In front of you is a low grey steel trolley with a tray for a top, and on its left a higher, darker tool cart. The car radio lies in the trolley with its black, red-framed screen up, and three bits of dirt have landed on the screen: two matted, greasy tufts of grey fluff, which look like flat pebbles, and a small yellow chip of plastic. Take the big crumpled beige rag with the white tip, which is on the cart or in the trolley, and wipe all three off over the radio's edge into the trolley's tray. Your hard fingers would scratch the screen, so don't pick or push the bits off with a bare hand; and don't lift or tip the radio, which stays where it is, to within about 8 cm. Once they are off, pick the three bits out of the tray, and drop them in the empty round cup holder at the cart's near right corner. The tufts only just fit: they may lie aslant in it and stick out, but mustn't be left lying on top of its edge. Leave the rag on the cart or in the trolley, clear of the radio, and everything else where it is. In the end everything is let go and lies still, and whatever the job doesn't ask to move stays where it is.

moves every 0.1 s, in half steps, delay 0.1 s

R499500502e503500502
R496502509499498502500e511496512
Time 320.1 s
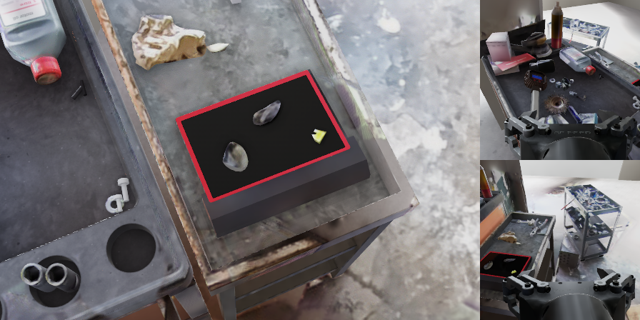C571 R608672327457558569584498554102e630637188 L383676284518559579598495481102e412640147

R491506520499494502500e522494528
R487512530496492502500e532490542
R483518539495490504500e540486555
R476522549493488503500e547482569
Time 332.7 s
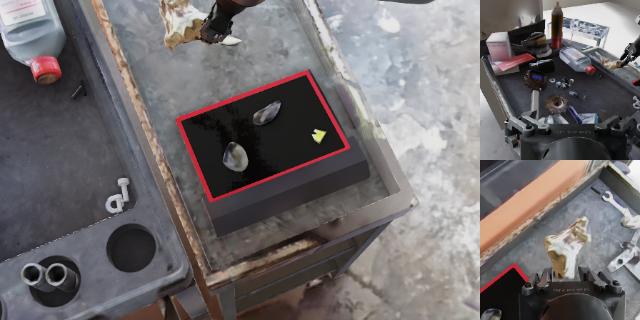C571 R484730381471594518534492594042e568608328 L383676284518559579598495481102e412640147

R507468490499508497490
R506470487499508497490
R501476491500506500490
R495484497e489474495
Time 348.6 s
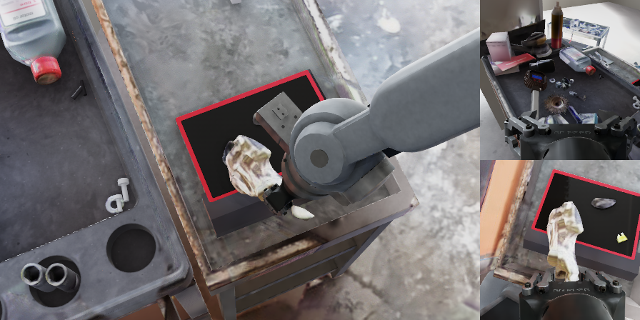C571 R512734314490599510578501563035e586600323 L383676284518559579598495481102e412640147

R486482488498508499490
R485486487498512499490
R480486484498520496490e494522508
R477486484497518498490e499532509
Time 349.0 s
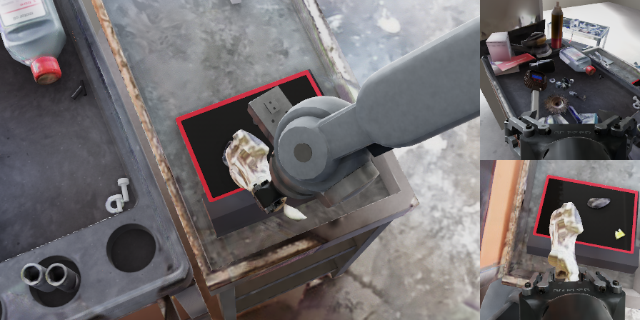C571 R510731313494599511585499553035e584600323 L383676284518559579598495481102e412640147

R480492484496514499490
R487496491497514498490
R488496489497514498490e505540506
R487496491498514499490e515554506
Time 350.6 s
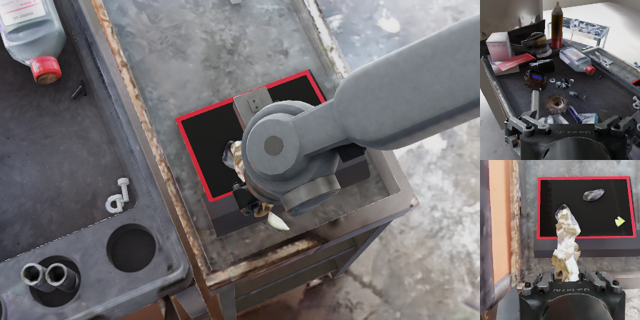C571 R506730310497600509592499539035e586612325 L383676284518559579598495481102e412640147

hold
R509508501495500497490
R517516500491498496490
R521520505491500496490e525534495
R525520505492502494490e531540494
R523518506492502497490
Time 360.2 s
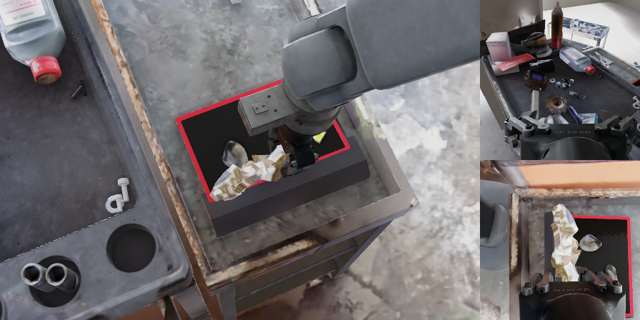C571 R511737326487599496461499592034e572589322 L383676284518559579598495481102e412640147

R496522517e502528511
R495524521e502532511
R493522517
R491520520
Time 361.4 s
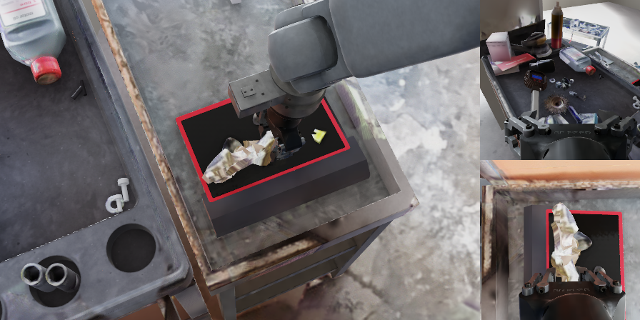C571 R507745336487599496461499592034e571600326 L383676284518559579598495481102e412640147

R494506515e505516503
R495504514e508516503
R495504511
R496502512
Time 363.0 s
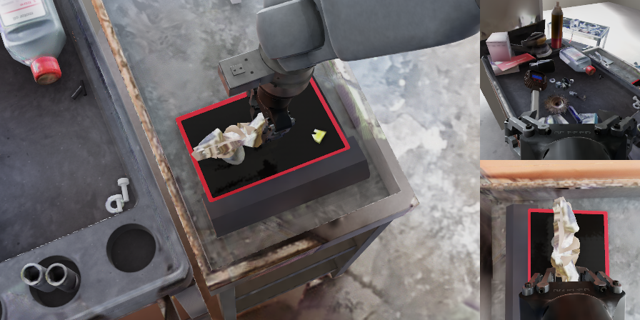C571 R505747343487599496461499592034e570605327 L383676284518559579598495481102e412640147

Re507508500
hold
hold
hold
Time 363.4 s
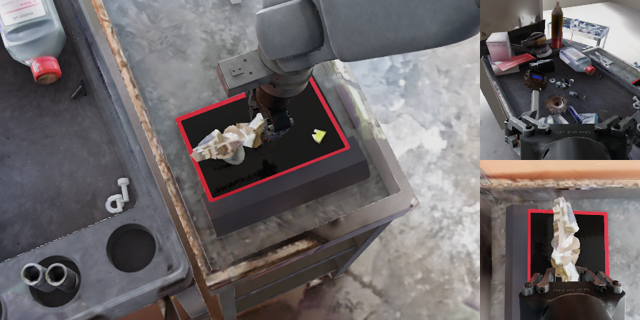C571 R504747343487599496461498592034e571606327 L383676284518559579598495481102e412640147

R498490506
R496480512
R493472517502502501490
R490470518
R491470516501502503490
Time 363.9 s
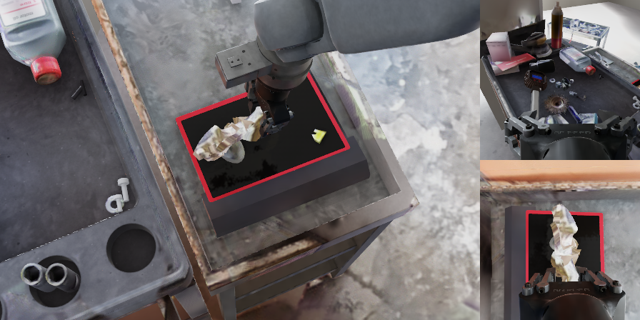C571 R504743345487599496461499592034e571604327 L383676284518559579598495481102e412640147

R493470517
R496480512
R493490517502502504490
R488496524
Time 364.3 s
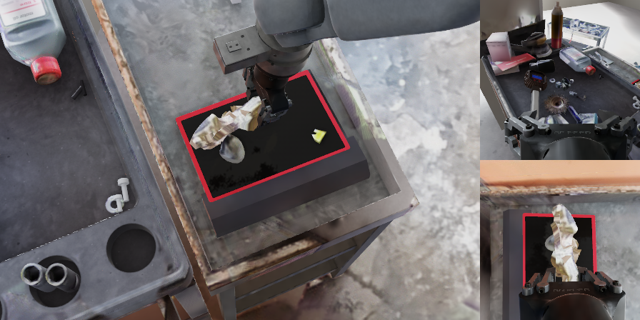C571 R503739348486599496462498592034e571602326 L383676284518559579598495481102e412640147

R488498531502504504490
R487498530
R488502528501504503490
R487504530e502522504
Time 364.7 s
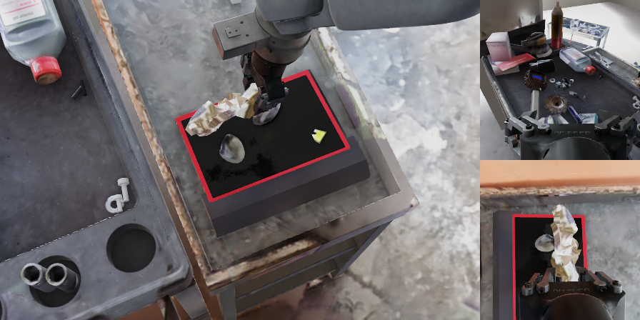C571 R501739354483599498464496593034e571604327 L383676284518559579598495481102e412640147

R488506528501504503490e504524505
R488504528502504504490
R489504529
R488504531501504503490
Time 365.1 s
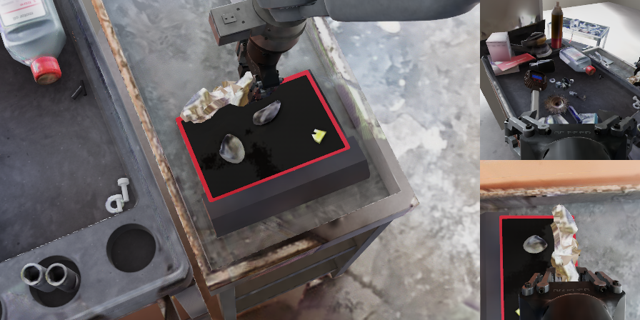C571 R499740358482598499466495594034e570607327 L383676284518559579598495481102e412640147

R487506530
R489506529501504503490
R488506528e502526504
R488506528502502504490e503528502
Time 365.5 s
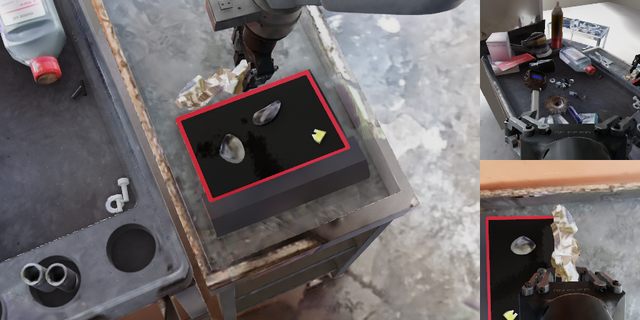C571 R497741364481598499468494594034e568610328 L383676284518559579598495481102e412640147

R487506530
R491506530501504503490
R489510529
R487514525502504501490
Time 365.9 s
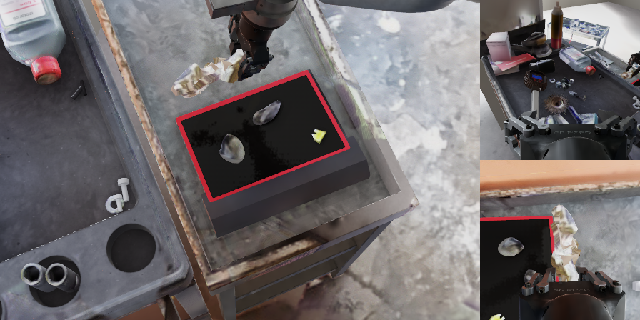C571 R495743370479598500470493595034e567615329 L383676284518559579598495481102e412640147

R486516524
R488516524501502503490e494530501
R490518522e497532501
R491522520501504503490
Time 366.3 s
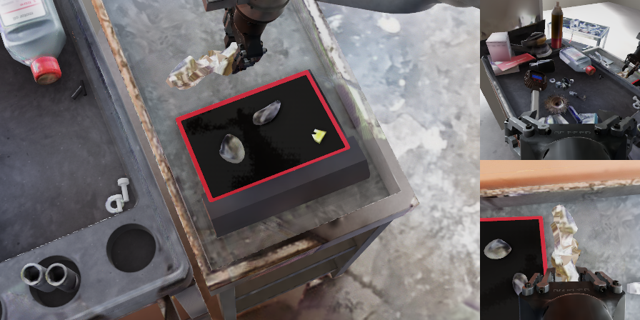C571 R493746375478597501471493595034e564620329 L383676284518559579598495481102e412640147

R491522520
R489522519
R491520520
R492522521
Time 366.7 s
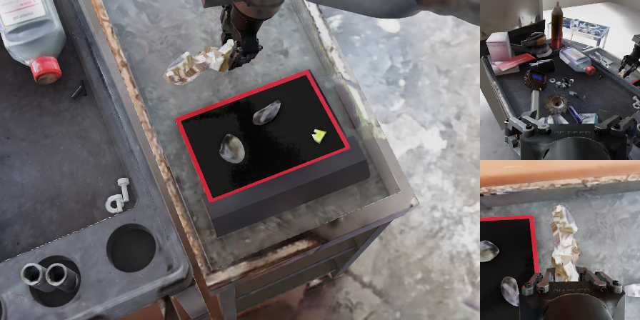C571 R491751378477597501472492596034e561625329 L383676284518559579598495481102e412640147

R492522521
R494522523
R494522523
R494522523
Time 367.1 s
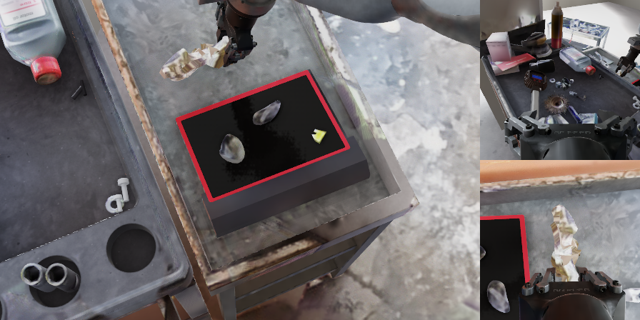C571 R489754381476597501472492596034e557630328 L383676284518559579598495481102e412640147

R494522523
R494522523
R500514514502500501540
R503508507503500499540
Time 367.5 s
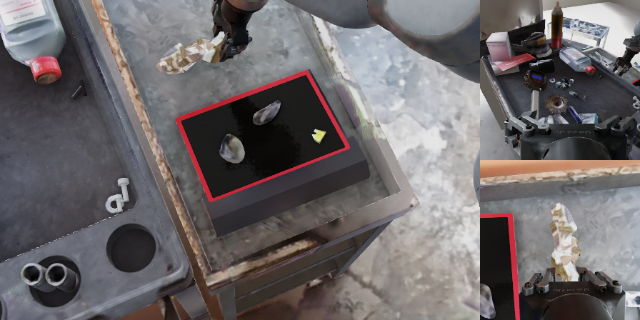C571 R487758386476597501472492596035e552635327 L383676284518559579598495481102e412640147

R504504498500500500540
R502502497500500500540
R501502498500500500530
R501502498500500500519
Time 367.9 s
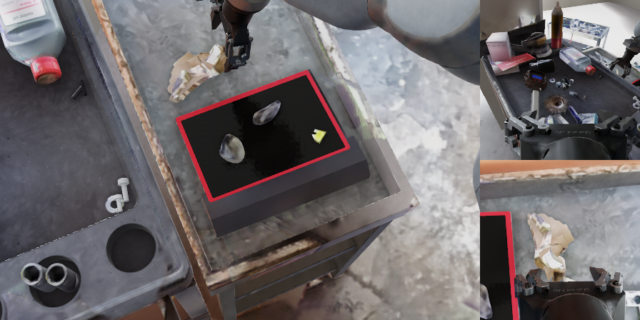C571 R488758386476597502472491596094e552636327 L383676284518559579598495481102e412640147

R500500500500500500507
hold
hold
hold
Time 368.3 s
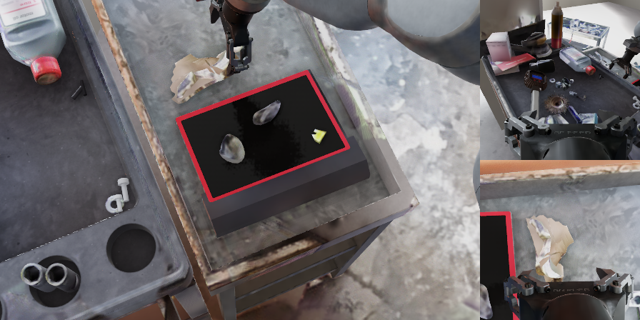C571 R487758386476597502472491596100e552636327 L383676284518559579598495481102e412640147

R502488497
R503478495
R501468496
R499468494
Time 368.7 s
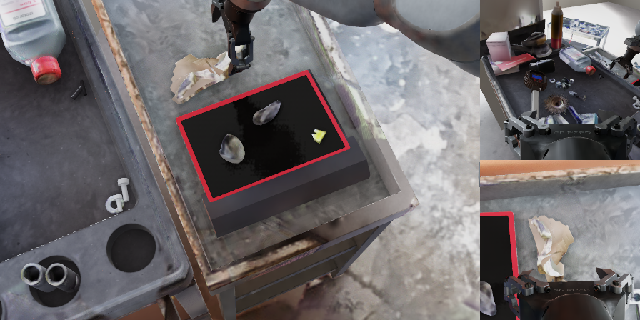C571 R488755385476597502472491596100e554633328 L383676284518559579598495481102e412640147

R500468493
R499478494
R499476494
R500474493
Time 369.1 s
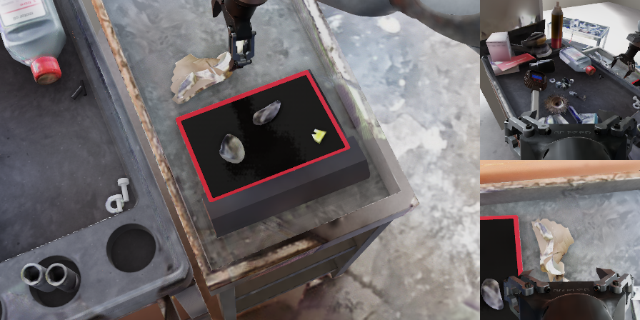C571 R489751384476597502472491596100e557628329 L383676284518559579598495481102e412640147

R501468496
R499468494
R500468493
R499476494
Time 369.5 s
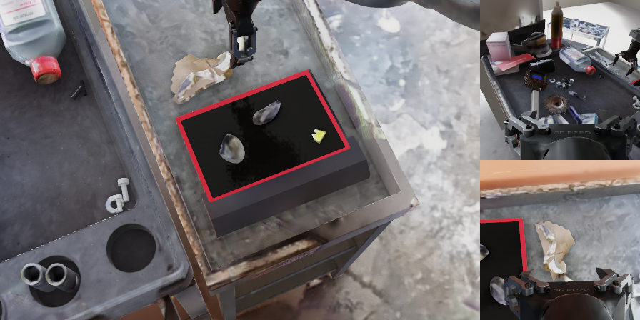C571 R489745383476597502472491596100e559624329 L383676284518559579598495481102e412640147

R499488497
R498498499
hold
hold
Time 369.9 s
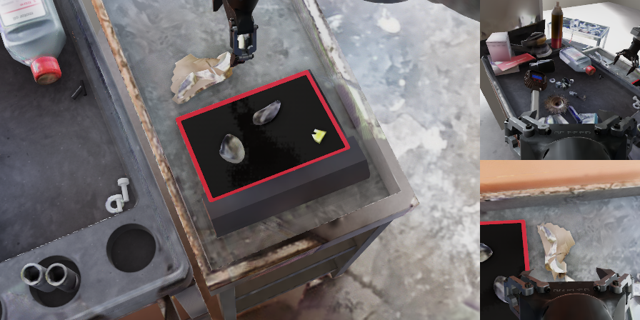C571 R489743382476597502472491596100e560622329 L383676284518559579598495481102e412640147

R492504494501496498486
R485512487502492497486
R479516481503490495489
R482518477502490497500
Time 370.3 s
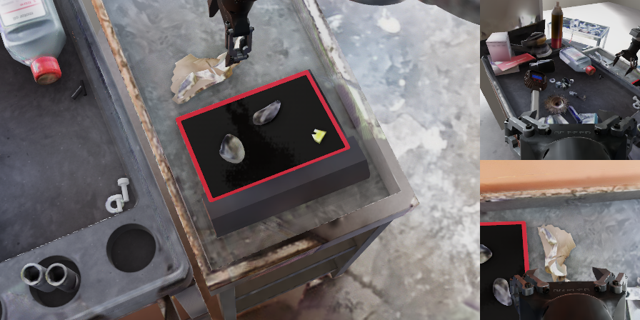C571 R487744381477597502469490595088e558622329 L383676284518559579598495481102e412640147

R484518477502488497484
R486518478503488495484
R482518477503488495489
R482518477502488497500e491516499
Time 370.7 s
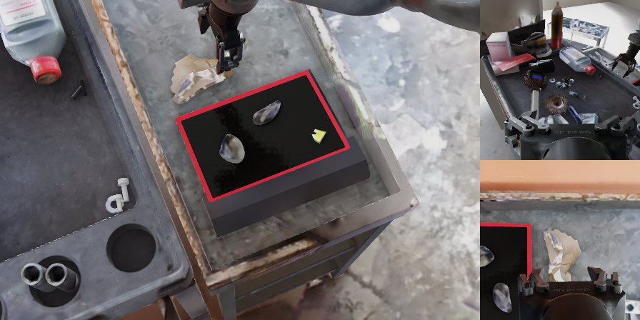C571 R483747377480598503461489591072e555623329 L383676284518559579598495481102e412640147

R483518479502488497485e493518500
R482516477501492498485
R482512480502492497489
R484512481502490497500
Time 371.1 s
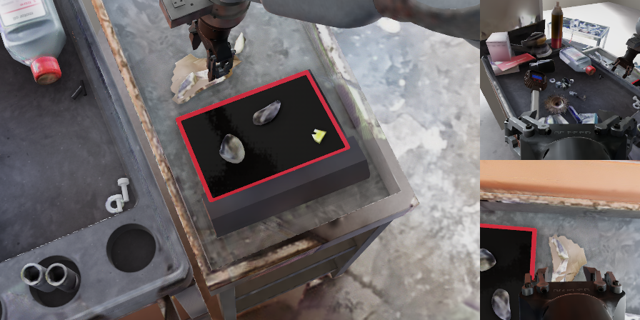C571 R480750374481598504455488589058e553625328 L383676284518559579598495481102e412640147

R487512484502492497500
R495516489501496498493
R499518494498498499493
R502518497498498499495e503524499
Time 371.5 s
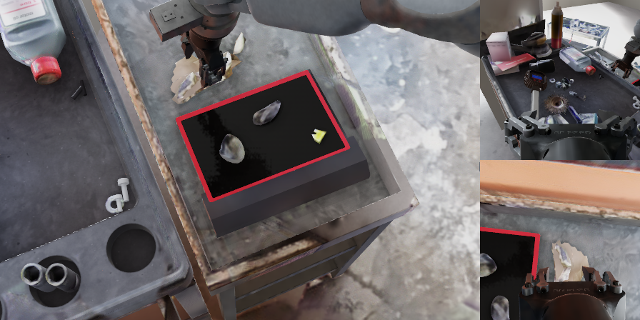C571 R478752372482598504452488587054e551626328 L383676284518559579598495481102e412640147

R502516501e506522499
R498512499
R502512501
R500510500
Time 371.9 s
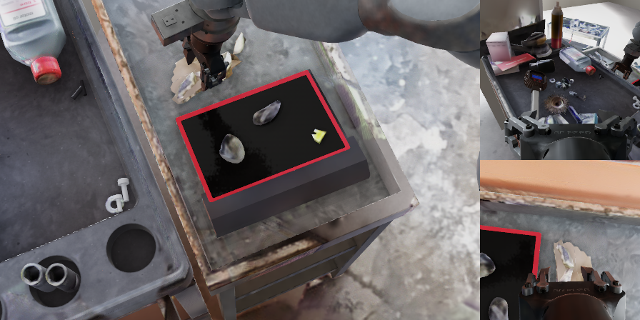C571 R479755372482598503452488587051e551630328 L383676284518559579598495481102e412640147

R500510500
R500510500
R500512500
R500512500
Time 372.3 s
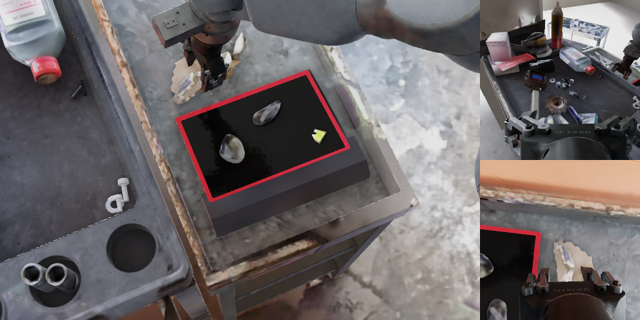C571 R478757372482598503452488587051e551631328 L383676284518559579598495481102e412640147

R500512500
R502508501
R502508501
R502510501
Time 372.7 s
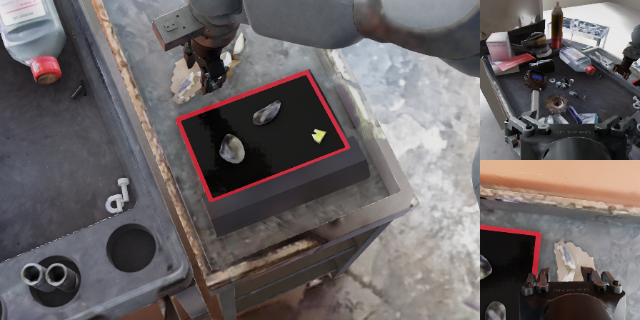C571 R478759372482598503452488587051e550633328 L383676284518559579598495481102e412640147

R502508501
R502506501
R502506501
R500504500501500498460
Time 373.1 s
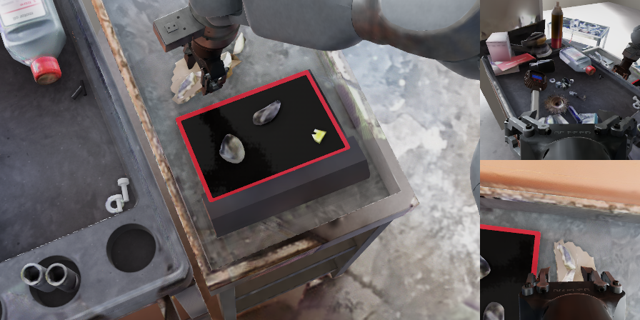C571 R478760372482598503452488587051e550633327 L383676284518559579598495481102e412640147

R500502500501500498460
R501502498500500500460
R501502498500498500463
R501502498500498500463
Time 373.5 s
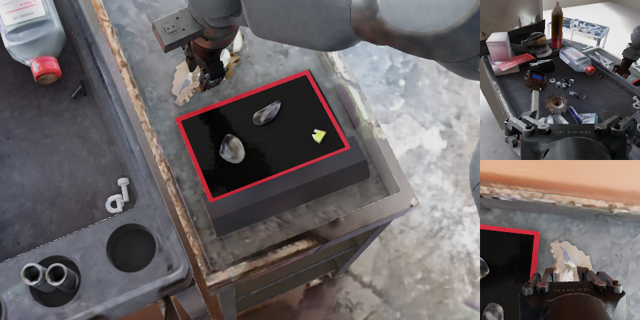C571 R478760372482598504452488587038e550633327 L383676284518559579598495481102e412640147

R501502498500500500463
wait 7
R501488498
R501476498498502499490
R499468502
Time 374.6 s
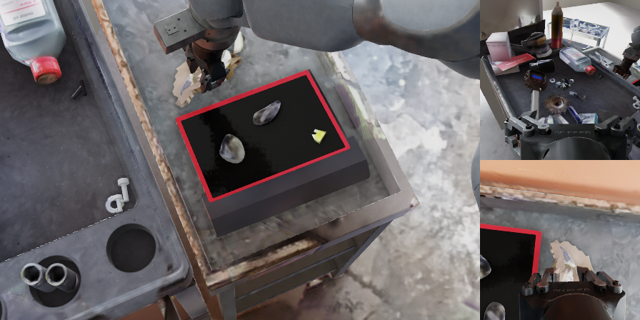C571 R479759371482598503452488587038e550633328 L383676284518559579598495481102e412640147

R497464505500504500490
R497464505498504499490
R495470504
R496470502499504502490
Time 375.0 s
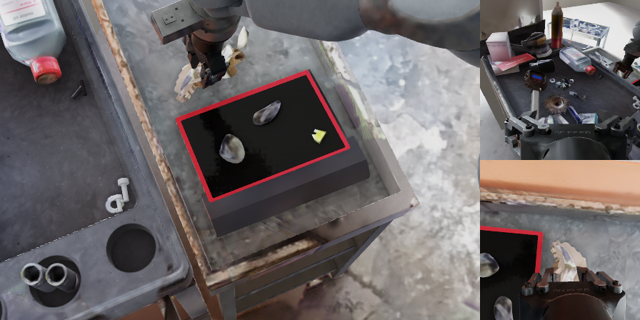C571 R479753371484599502454490588037e552628328 L383676284518559579598495481102e412640147

R498468499497508501490
R501464498497508501490
R498464499498508499490
R501464498497508498490
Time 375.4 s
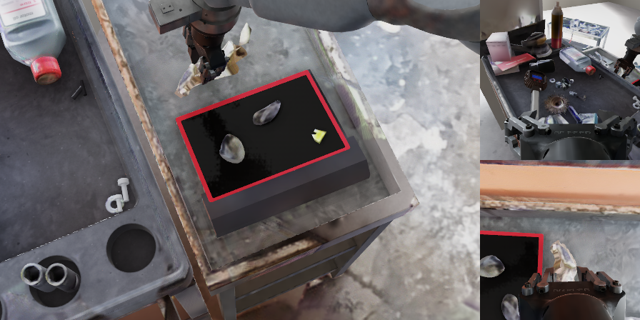C571 R480748371485599501459493591037e553625328 L383676284518559579598495481102e412640147

R499464497496506499490
R499470502e513490502
R502472501499506502490
R501470496497508501490
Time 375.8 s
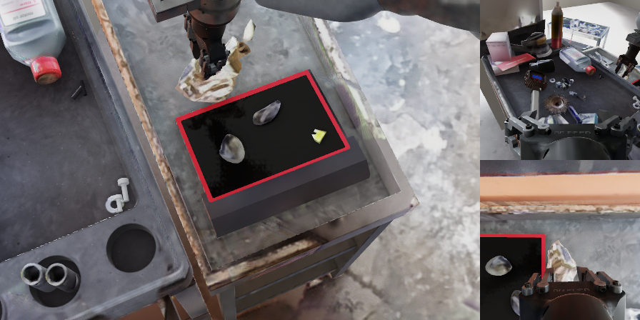C571 R481743370486599499462495592037e555622329 L383676284518559579598495481102e412640147

R503466495496508499490
R499464497496508499490
R503464499498510499490
R501472498498506499490
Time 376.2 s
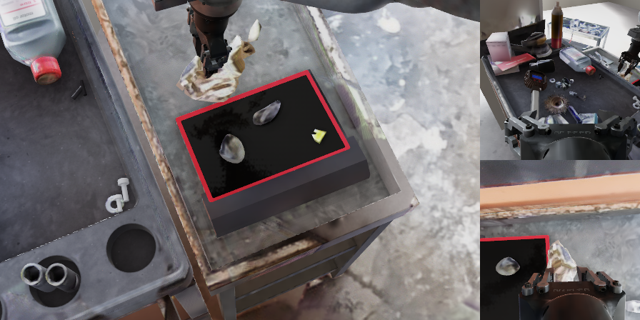C571 R482737368487599497468498595037e557620329 L383676284518559579598495481102e412640147

R497484501
R496492502
R495494504
R495494504
